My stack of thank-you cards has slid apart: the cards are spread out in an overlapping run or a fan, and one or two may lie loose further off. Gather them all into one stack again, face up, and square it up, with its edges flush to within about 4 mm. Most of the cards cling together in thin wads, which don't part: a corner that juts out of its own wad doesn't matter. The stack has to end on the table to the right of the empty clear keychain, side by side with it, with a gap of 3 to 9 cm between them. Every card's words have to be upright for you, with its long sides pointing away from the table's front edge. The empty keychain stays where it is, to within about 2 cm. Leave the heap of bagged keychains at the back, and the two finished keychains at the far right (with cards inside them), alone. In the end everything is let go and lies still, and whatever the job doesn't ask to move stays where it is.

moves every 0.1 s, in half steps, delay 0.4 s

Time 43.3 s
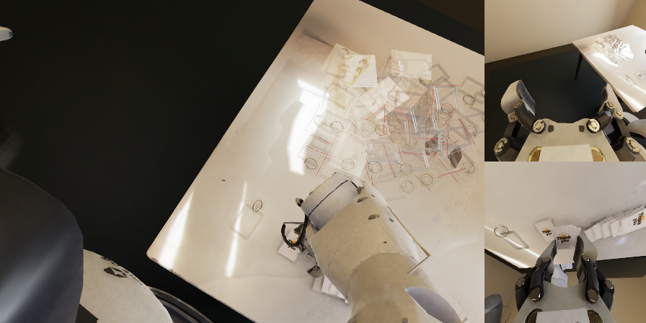C566 R528730305496600501571503430032e532608252 L401662393579528555558498418126e350703306

R493522502498492499490
R499514502
R500510503
R503504503500500500514
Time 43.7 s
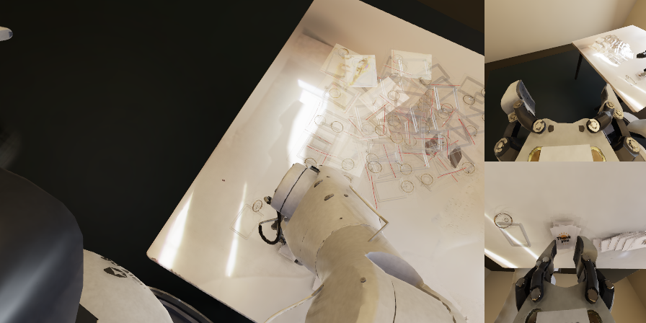C566 R522735309500600500586500448032e528610259 L401662393579528555558498418126e350703306

R502502501500500500513
R508478496501508498510
R513454490500516500500
R511464496500510500500e509482471
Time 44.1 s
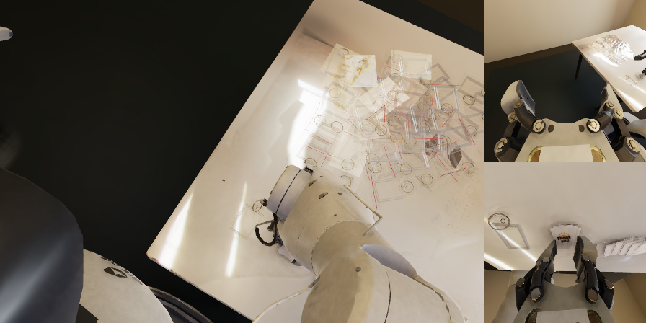C566 R522737309500600500586500449034e528611260 L401662393579528555558498418126e350703306

R506488499e509496486
hold
hold
hold
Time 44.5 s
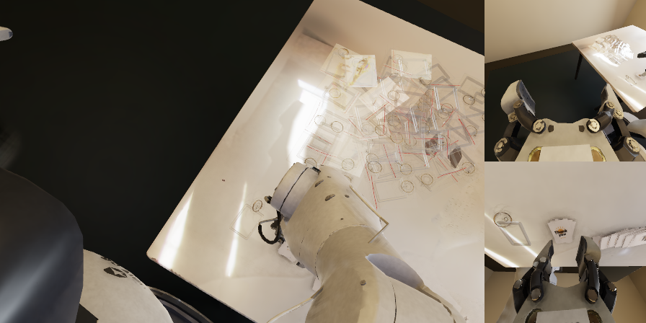C566 R524731308500600500582500443044e528609257 L401662393579528555558498418126e350703306

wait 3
R500500500500548500500
R500500500500594500500
R513496490500576503500
R525494479502544504500
R543494470502538504500
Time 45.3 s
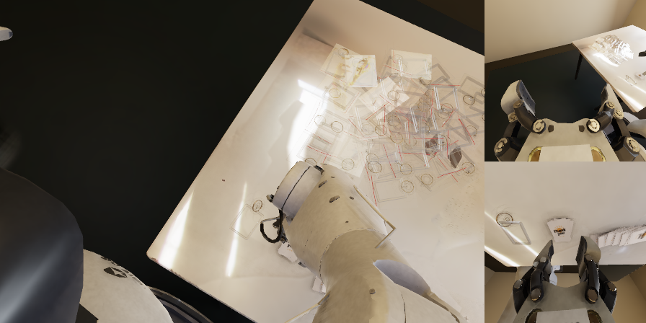C566 R523731308500600500573500432044e530609255 L401662393579528555558498418126e350703306

R552494465501538506500
R555494462501540506500
R553496464501540506500
R553496464501538506500
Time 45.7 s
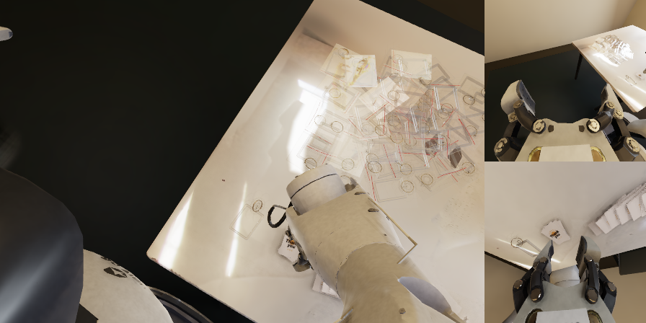C566 R527730305497600501537502407044e534609250 L401662393579528555558498418126e350703306

R555498462501540506500e505492468
R555498462499540504500e504492473
R552498465499536504500
R533498478500522503500
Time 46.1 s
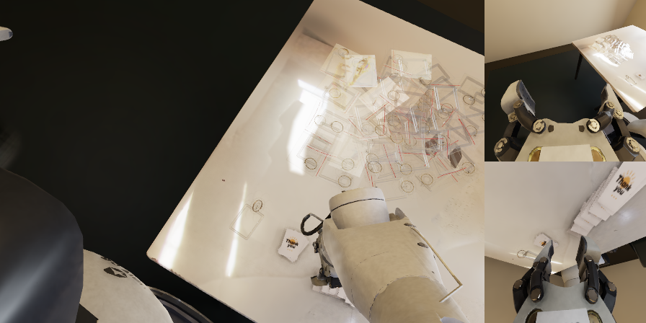C566 R537730298492600503510504401044e538609243 L401662393579528555558498418126e350703306

R530498483499520502500
R530500483499522504500
R532500483500520503500
R527498486499516502500e496494499
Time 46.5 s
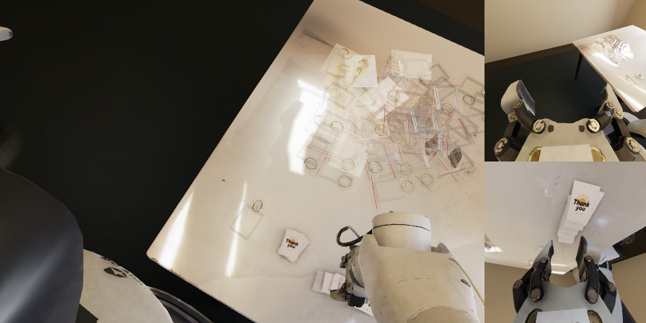C566 R545730291489599504487503401044e540608237 L401662393579528555558498418126e350703306

R518498491500510500500e491492505
R518498494500512500500
R515500491499514502500
R518500491499514502500
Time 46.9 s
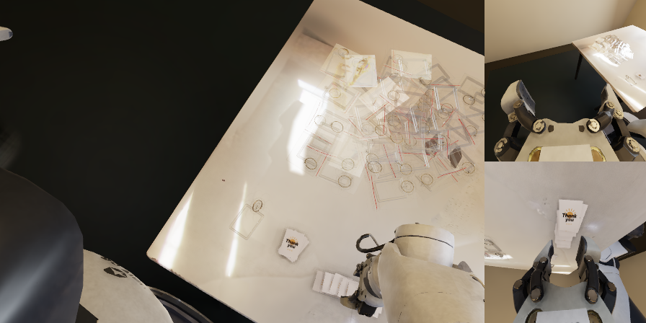C566 R549730288486599505475501403044e541608235 L401662393579528555558498418126e350703306

R516500493499516502500
R516500493499516502500
R515498494500510500500
R510498498
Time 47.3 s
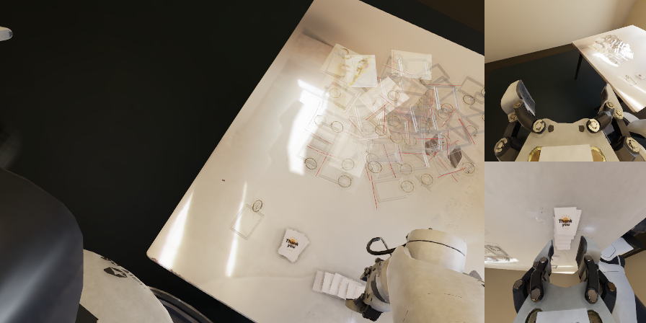C566 R552730286486599505467500406044e541608235 L401662393579528555558498418126e350703306

R507498501e492496506
R504498501e492496509
R506498499
R504500501
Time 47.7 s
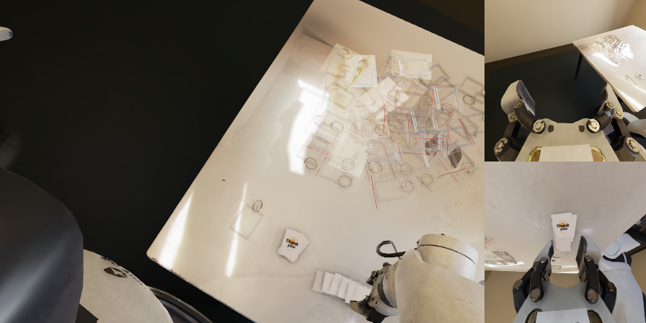C566 R553730285485599506460499408044e541608235 L401662393579528555558498418126e350703306

R503500500
hold
hold
hold
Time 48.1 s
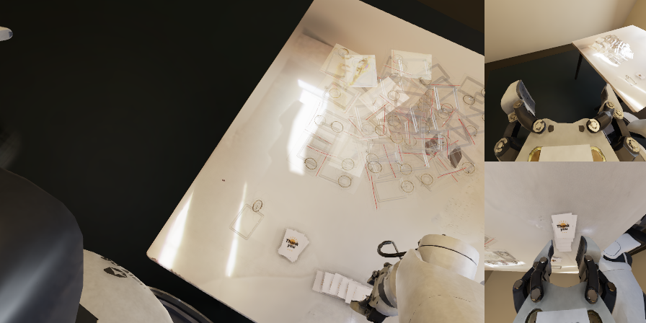C566 R554730285485599506460500408044e540607236 L401662393579528555558498418126e350703306

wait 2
R497516500
R497532500
R497534497496500502500
R500526497
R503516500
R503512500
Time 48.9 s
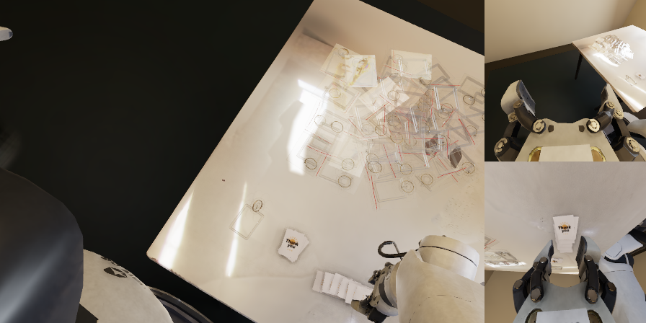C566 R554733285486599507460500408044e541608237 L401662393579528555558498418126e350703306

R503506500499500502494
R504502498499500502494
R503502500500498500477
R501502498500498500481
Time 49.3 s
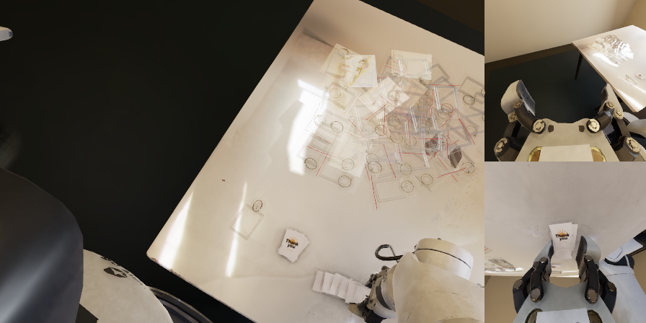C566 R554737285485599505459499409044e542611239 L401662393579528555558498418126e350703306

R472470515500492500488
R440436531500484500500
R455450530501486498500
R485482511
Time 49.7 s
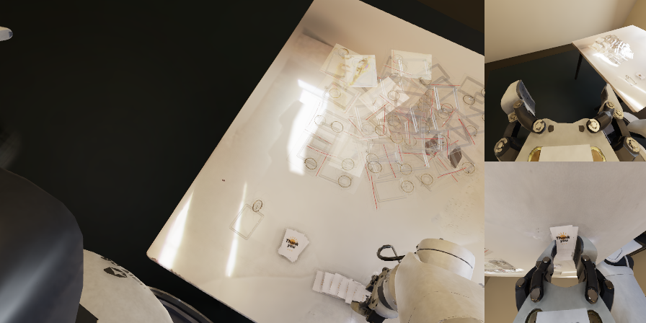C566 R555737285485599505460498408023e541610239 L401662393579528555558498418126e350703306

hold
hold
hold
R508504491499502502524
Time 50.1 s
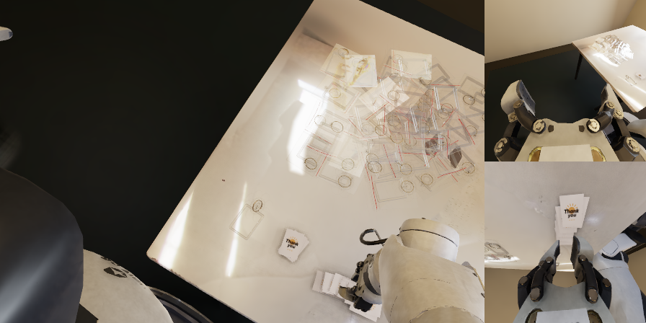C566 R547729289485599504466499406020e538606239 L401662393579528555558498418126e350703306

R517506483499506502524
R520506483500506500516
R517504486
R513502490500504500500
R510502490e496498505
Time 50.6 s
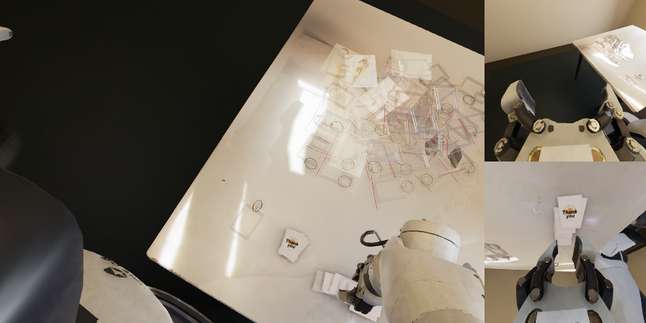C566 R549729287484599504465498406041e538606238 L401662393579528555558498418126e350703306

R510502490e496498505
R513502490500504500500
R512502492
R508502496
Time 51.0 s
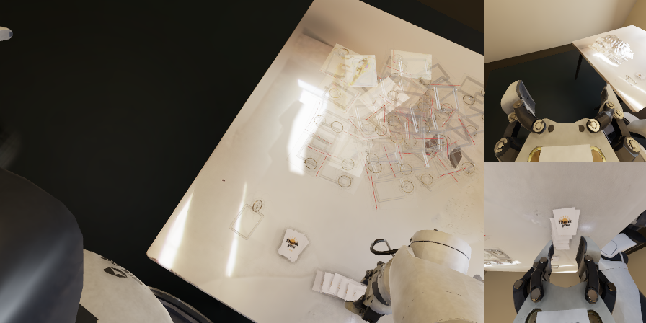C566 R551730285484599504463497407044e539607237 L401662393579528555558498418126e350703306

R506500499
hold
hold
R500516503
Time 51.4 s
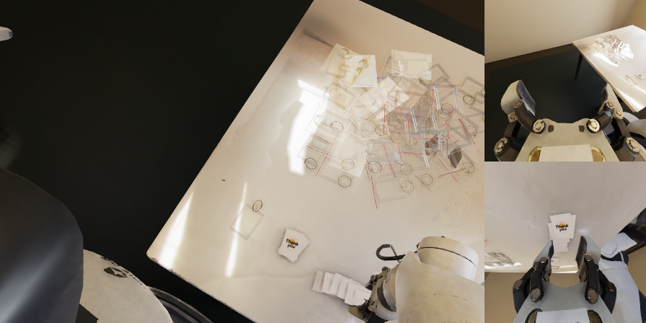C566 R553731283484599504461497408044e539607237 L401662393579528555558498418126e350703306

R499532504
R497532500
R500524500501500498500
R503516500
R500512497
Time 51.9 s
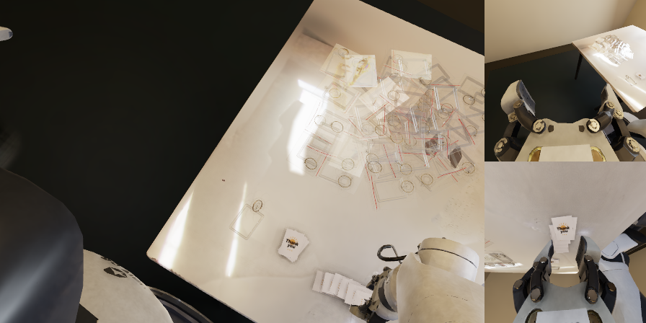C566 R553733283484599504461498408044e540608237 L401662393579528555558498418126e350703306

R500508497499500502494
R503504497500500500494
R503502500500500500478
R501502498500500500481
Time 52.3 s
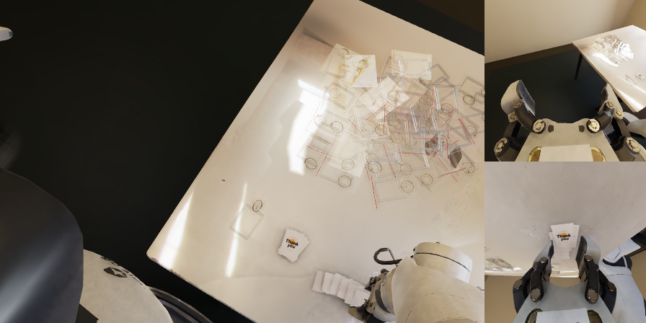C566 R553737284485599505461499408044e541610239 L401662393579528555558498418126e350703306

R472468515500492500488
R442436530500484500488
R455448530503488500488
R484482513
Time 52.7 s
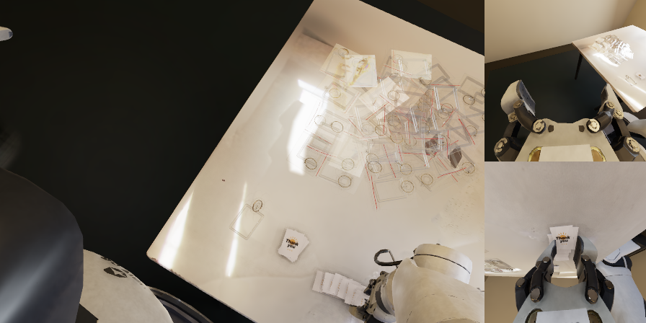C566 R554737283485599505461499408033e540609239 L401662393579528555558498418126e350703306

hold
hold
R498500499507452498490
R498500499514406496490
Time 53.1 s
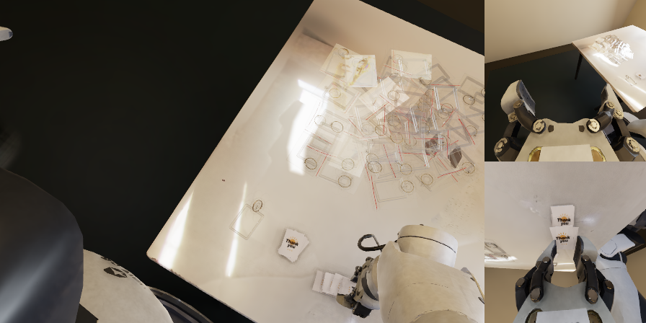C566 R547729287485599505467499406033e537606238 L401662393579528555558498418126e350703306

R482498516513420497490
R471498525507446495490
R462500533505460494490
R458502535502464494490
R455502536502462494490
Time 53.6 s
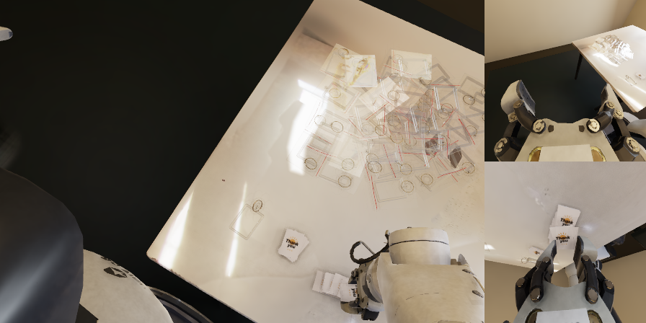C566 R546729287486599504510505401033e539607237 L401662393579528555558498418126e350703306

R455502538502462494490e490506531
R455504538502462494490e490506531
R455504538502462494490
R455504538501462496490
